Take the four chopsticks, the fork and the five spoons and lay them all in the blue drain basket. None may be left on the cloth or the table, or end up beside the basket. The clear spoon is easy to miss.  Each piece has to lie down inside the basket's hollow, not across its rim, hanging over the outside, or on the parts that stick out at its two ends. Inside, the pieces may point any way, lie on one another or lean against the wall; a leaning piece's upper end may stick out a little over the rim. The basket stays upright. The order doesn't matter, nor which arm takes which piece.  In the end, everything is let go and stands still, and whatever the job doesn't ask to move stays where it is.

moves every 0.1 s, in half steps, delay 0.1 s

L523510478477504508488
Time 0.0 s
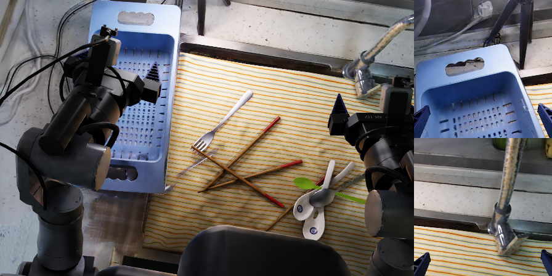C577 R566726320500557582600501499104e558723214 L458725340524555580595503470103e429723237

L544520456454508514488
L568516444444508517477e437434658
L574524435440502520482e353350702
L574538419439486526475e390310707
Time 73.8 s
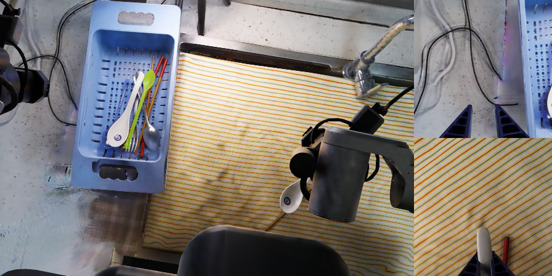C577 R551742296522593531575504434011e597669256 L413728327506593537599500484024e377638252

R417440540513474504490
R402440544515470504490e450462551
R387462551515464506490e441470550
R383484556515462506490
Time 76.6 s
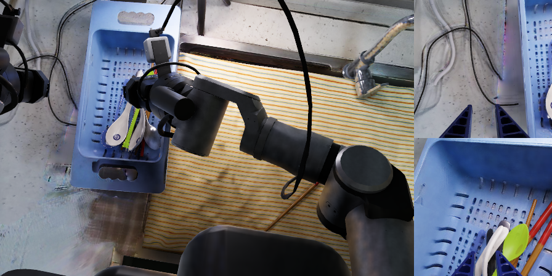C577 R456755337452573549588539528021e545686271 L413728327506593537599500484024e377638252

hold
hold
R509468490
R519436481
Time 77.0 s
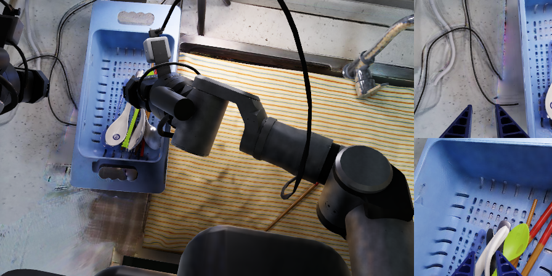C577 R457755336452573549588539528021e546685272 L413728327506593537599500484024e377638252

R542420461497508496505
R561424439494518491505
R576454421492526487500
R585482413489532484500
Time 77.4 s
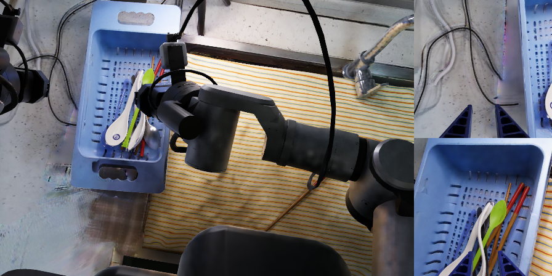C577 R468742327462577551592535516025e556681273 L413728327506593537599500484024e377638252

R590502408485536482500
R591504410483538485500
R593506412482538487500e520522487
R593506412480538489500e522520486
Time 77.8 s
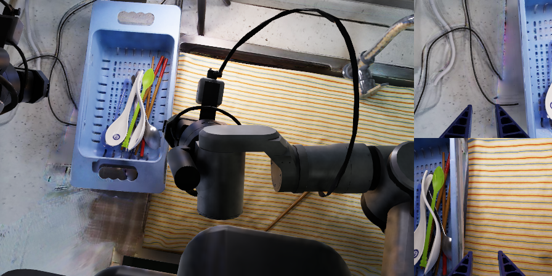C577 R487742309486586549596524486025e562682272 L413728327506593537599500484024e377638252

R591506410478542491500
R593504412478542491500
R593506410477540494500
R593506412477542496500e555478491
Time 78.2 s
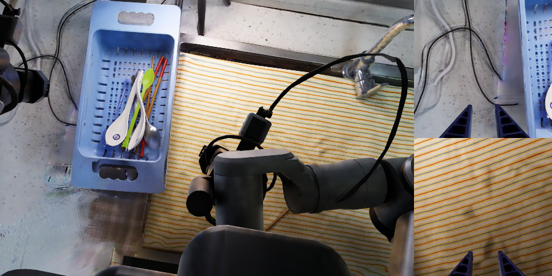C577 R507743290505593536588513453025e568685269 L413728327506593537599500484024e377638252

R593510414477540498500e567472487
R594514420481536497500
R575526429484528499500
R559532442488520500500
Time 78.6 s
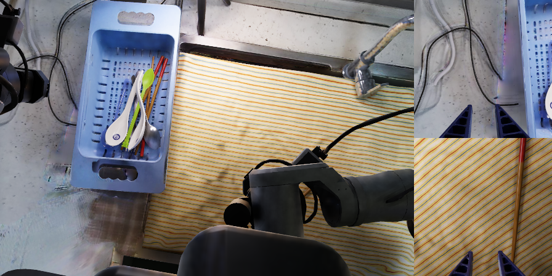C577 R525746273515597518571502429025e580683264 L413728327506593537599500484024e377638252

R531520469494510501500e536484484
R510506488e514478502
R503496504
hold
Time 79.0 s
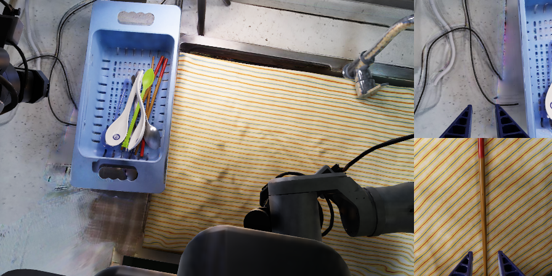C577 R531750267515598513566500425025e586683260 L413728327506593537599500484024e377638252

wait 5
R498526500
R496554501
R499560496
R501552496e499494504
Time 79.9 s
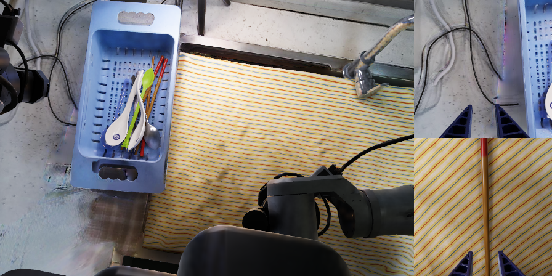C577 R531756268515598514566500425025e586684259 L413728327506593537599500484024e377638252

R500538498e498482512
R507526503
R504514501
R502506500
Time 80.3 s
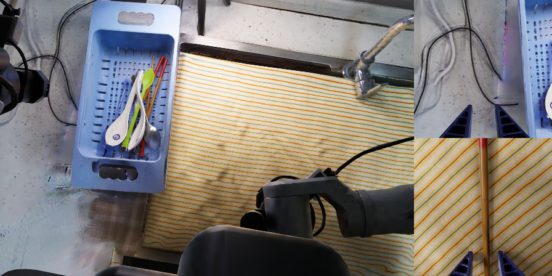C577 R531763268515598513566500425025e586683260 L413728327506593537599500484024e377638252

hold
hold
R500502500500502500474
R500502500500502500474
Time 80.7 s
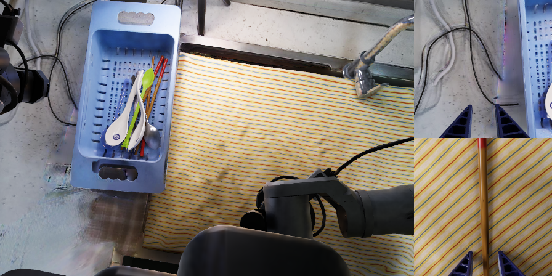C577 R531763268516598513566500425019e586684260 L413728327506593537599500484024e377638252

R500500500500500500487
hold
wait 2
R500470500
R498438500
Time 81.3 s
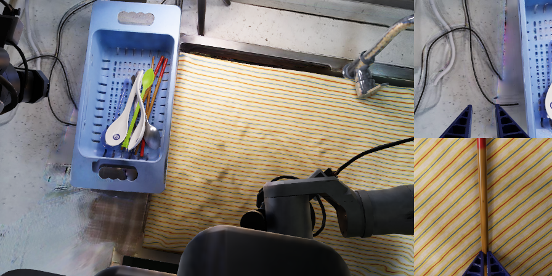C577 R531762267516598513566499425005e586683261 L413728327506593537599500484024e377638252

R482418515505496503496
R470414525507492505496e482432541
R452434538509488507496e471432545
R442454552511486508496
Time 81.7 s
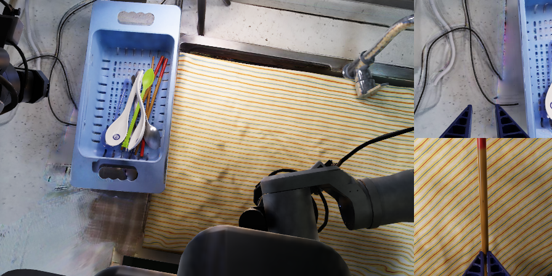C577 R526747270513598515568502427005e584674266 L413728327506593537599500484024e377638252

R462480529505492505496
R489494510
hold
hold
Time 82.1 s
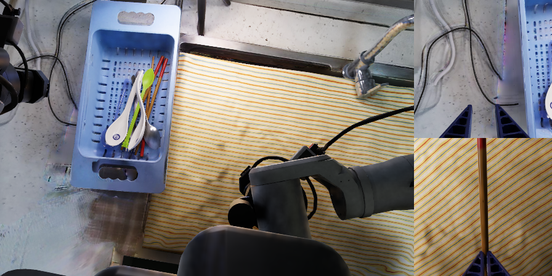C577 R520743275509598520572507431005e580670270 L413728327506593537599500484024e377638252

R467500524505490503496
R435498549508482509495
R408496570510476514496
R398496582513474516496
R392496585513474518496
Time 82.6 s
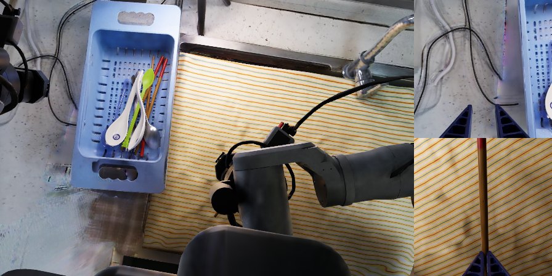C577 R506743285498597525581516443005e574670272 L413728327506593537599500484024e377638252

R393496587511474518496
R393496587511474518496
R393496587509474519496
R393496587507474519496e442524503
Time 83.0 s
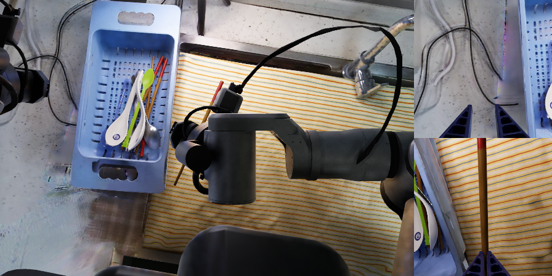C577 R483742302479593531587532463005e563672275 L413728327506593537599500484024e377638252

R395496586507476519496e436526502
R406526572503480518496
R421552562503484516496
R455570536499494508496
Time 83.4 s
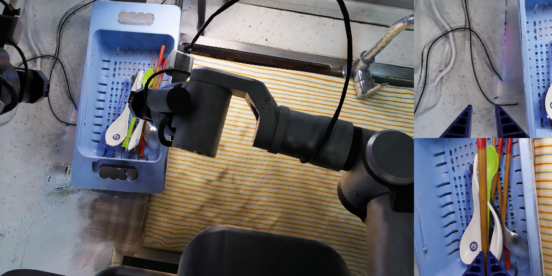C577 R461744318461587529588545483005e550676275 L413728327506593537599500484024e377638252

R482578515
R492564503
R496546501
R498522500500500500514
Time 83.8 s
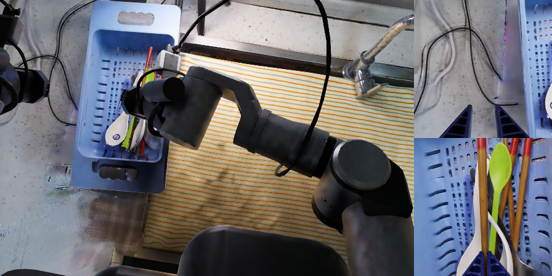C577 R456757322458586528587547483005e543682273 L413728327506593537599500484024e377638252

R500508500500500500512
R500502500502500500508
hold
hold
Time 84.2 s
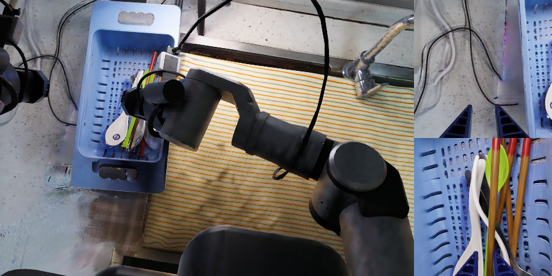C577 R456759322459586529587547484015e542683272 L413728327506593537599500484024e377638252

hold
hold
hold
hold
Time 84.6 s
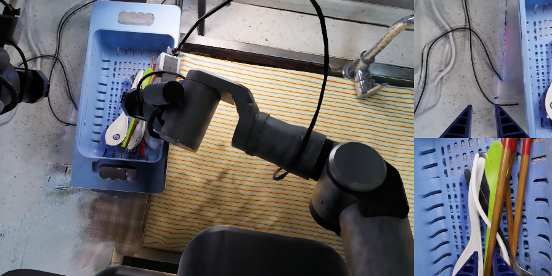C577 R456759322459586529587547484015e542683272 L413728327506593537599500484024e377638252

hold
R505472495500500500505
R513446492500500500505
R517412491500498502512
R518396489500498502510
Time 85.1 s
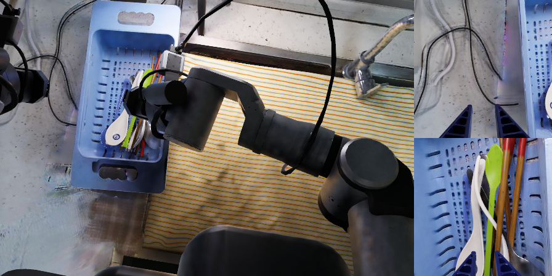C577 R459752320459587529587547483021e546680274 L413728327506593537599500484024e377638252

R520390497502498500515
R518392499500496500510
R517408505500498502512
R516424510502498502507
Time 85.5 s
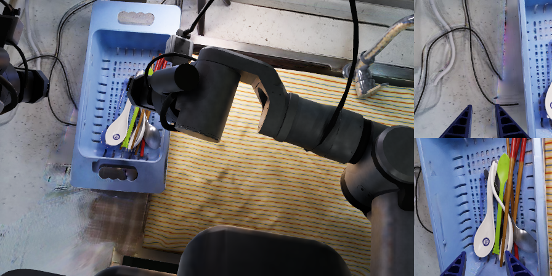C577 R463732320459587528587547484039e553671277 L413728327506593537599500484024e377638252

R509460503
R500486502
hold
hold
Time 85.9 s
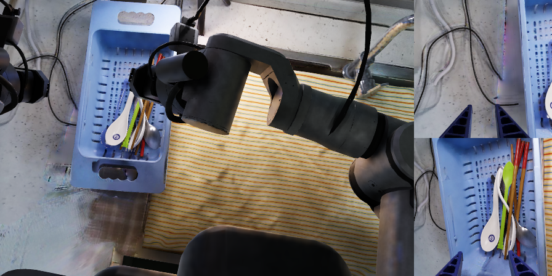C577 R465724321458586528587547485044e555667278 L413728327506593537599500484024e377638252

hold
hold
hold
hold
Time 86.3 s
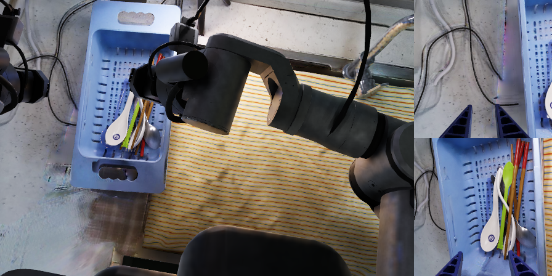C577 R465725321458586528587547485044e555667278 L413728327506593537599500484024e377638252

hold
hold
hold
hold
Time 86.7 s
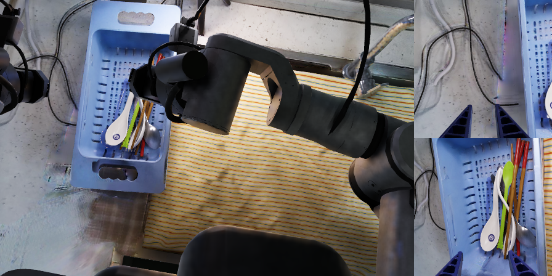C577 R465725321458586528587547485044e555667278 L413728327506593537599500484024e377638252

hold
hold
hold
hold
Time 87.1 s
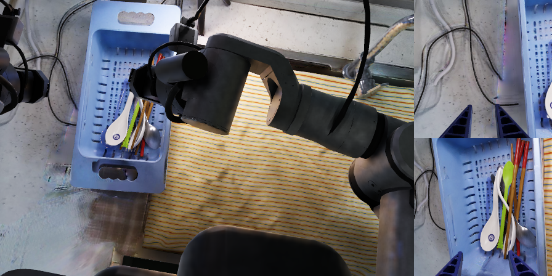C577 R465725321458586528587547485044e555667278 L413728327506593537599500484024e377638252

done
